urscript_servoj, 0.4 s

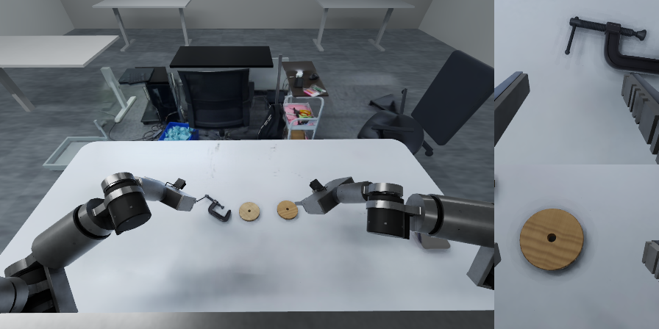R joints 149 -65 4 99 35 -59 -132, 491 -212 122, 48 33 -81, 57 -82 0, 77. L joints -111 -88 147 -106 -3 90 -33, 488 199 125, 45 -23 -86, -46 -89 0, 51. Torso joints 30. Base. Camera 81 -3 735, 68 -1 -74, -1 -100 0
servoj([2.6086, -1.1365, 0.0641, 1.7352, 0.6108, -1.0353, -2.2973]) # right
rq_move(2) # right
servoj([-1.9343, -1.5408, 2.5680, -1.8525, -0.0468, 1.5642, -0.5700]) # left
rq_move(89) # left
set_torso([0.030])
set_base([0.000, 0.000, 0.0000])

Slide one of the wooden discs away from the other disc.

servoj([2.5658, -1.1129, 0.1188, 1.7860, 0.5560, -1.0859, -2.2746]) # right
rq_move(0) # right
servoj([-1.9135, -1.5655, 2.5371, -1.8631, -0.0224, 1.5826, -0.5324]) # left
rq_move(90) # left
